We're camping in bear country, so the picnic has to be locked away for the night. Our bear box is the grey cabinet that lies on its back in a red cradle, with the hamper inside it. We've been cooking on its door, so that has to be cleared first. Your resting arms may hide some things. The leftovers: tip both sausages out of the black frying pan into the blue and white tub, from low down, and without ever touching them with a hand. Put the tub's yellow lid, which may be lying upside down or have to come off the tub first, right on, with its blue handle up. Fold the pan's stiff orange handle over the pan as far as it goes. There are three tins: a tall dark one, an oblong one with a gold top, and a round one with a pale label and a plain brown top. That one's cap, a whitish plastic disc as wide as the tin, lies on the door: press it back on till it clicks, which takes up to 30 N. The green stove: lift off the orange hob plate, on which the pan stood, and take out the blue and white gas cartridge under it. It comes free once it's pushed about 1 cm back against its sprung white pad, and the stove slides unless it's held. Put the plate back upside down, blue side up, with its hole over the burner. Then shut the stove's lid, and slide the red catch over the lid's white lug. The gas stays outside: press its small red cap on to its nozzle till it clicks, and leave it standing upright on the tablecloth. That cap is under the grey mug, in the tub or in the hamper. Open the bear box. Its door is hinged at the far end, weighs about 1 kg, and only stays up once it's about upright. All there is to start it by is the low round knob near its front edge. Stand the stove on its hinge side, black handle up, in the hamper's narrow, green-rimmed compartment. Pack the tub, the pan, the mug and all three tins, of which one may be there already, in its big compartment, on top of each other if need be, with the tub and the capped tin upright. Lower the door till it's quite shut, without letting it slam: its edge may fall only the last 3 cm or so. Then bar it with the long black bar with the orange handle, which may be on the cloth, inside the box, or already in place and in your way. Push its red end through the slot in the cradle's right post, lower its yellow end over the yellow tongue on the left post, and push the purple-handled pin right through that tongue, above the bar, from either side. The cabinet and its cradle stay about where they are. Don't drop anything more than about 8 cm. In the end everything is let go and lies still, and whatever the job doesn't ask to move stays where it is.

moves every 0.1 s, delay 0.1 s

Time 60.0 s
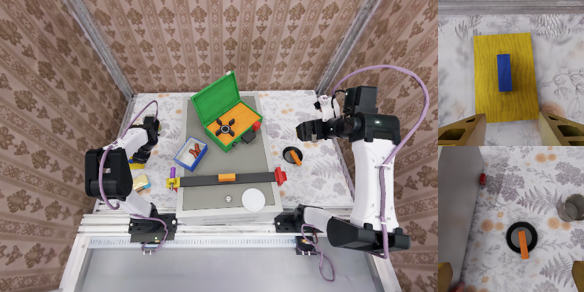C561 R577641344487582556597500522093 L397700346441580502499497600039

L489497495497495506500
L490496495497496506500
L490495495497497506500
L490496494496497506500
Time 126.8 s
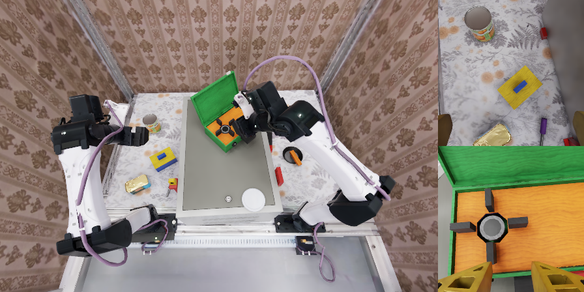C561 R512636346458575552578501562028 L418641339508582557599500487092

R501505482498496498500
R500504483499496498500
R501505483499496498500
R502504484499496498500
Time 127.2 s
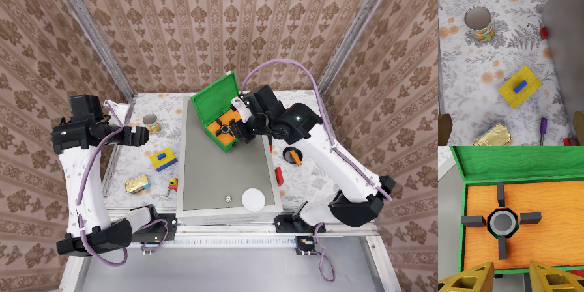C561 R510637343457575549576501565027 L418641339508582557599500487092

R503502487499497498500
R505501489
R506501490
R506501490
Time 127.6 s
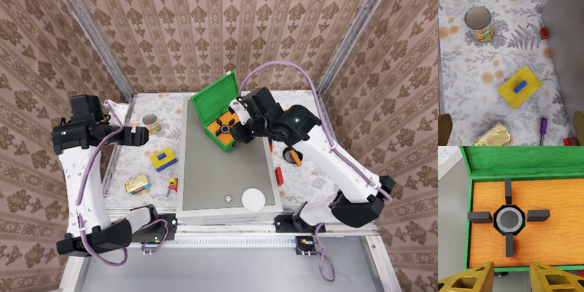C561 R509637341456576548575501566027 L418641339508582557599500487092

R506501490
R506501491
R506501492
R504502494
R502503497
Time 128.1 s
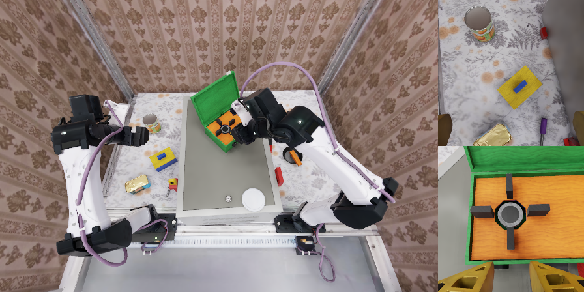C561 R510637340456576548574501567027 L418641339508582557599500487092

R500502499
hold
hold
hold
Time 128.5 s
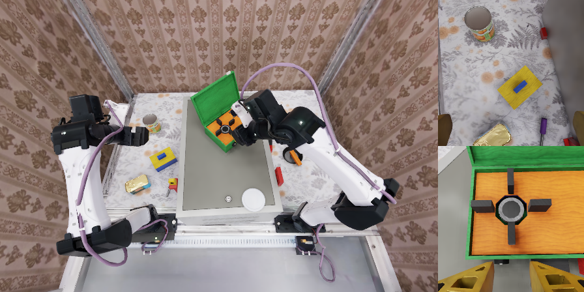C561 R511637339457577547574500567027 L418641339508582557599500487092

R496506505501500501500
R493513509502500502500
R489517513
R487511516503500504500
R485502518504500506500
